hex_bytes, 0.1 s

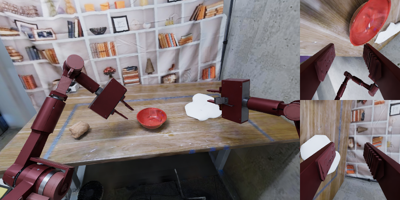R 282 319 579, -42 30 86, -14 -95 27, 41. L -103 399 551, 68 73 6, 50 -53 68, 42. Base. Camera 524, 0 51 86, 100 0 0

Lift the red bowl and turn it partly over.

8008008008008008008EE80080080080080080090583F7FC7EC
